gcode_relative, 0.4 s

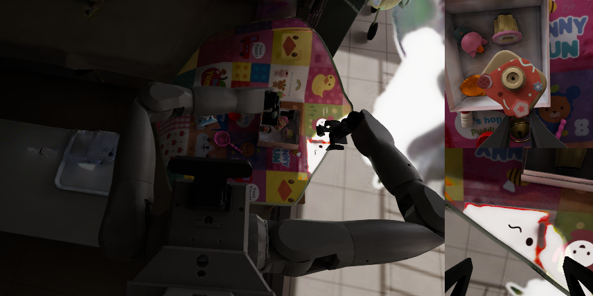R 483 -483 148, -2 26 -97, 100 9 0, 89. L 542 -229 176, 0 -22 -98, -99 14 -3, 18. Camera -18 -38 1322, 35 2 -94, 6 -100 0

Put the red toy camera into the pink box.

T1 G91 G1 X0.0 Y0.0 Z0.0 A0.0 B0.0 C0.0 S89.6
T2 G91 G1 X-4.3 Y1.7 Z-88.1 A0.1 B0.2 C0.0 S0.0
